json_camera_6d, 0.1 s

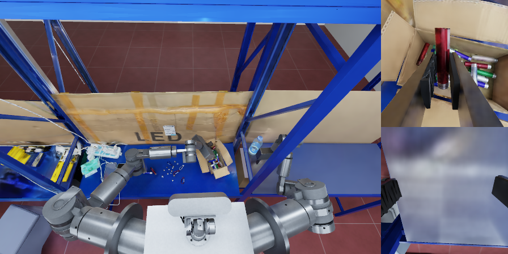R 517 244 1331, -3 59 81, 100 -4 6, 96. L 142 155 1313, 49 22 84, 51 71 -49, 12. Camera 1299, 1 -57 -82
{"right": {"position": [0.517, 0.244, 1.331], "rotation": [-0.068, -0.808, 0.585, 0.997, -0.040, 0.061], "gripper": 0.096}, "left": {"position": [0.142, 0.155, 1.313], "rotation": [0.707, -0.667, -0.236, 0.508, 0.711, -0.487], "gripper": 0.012}}

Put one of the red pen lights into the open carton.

{"right": {"position": [0.517, 0.244, 1.331], "rotation": [-0.068, -0.808, 0.585, 0.997, -0.040, 0.061], "gripper": 0.096}, "left": {"position": [0.143, 0.158, 1.317], "rotation": [0.707, -0.667, -0.236, 0.508, 0.711, -0.487], "gripper": 0.009}}
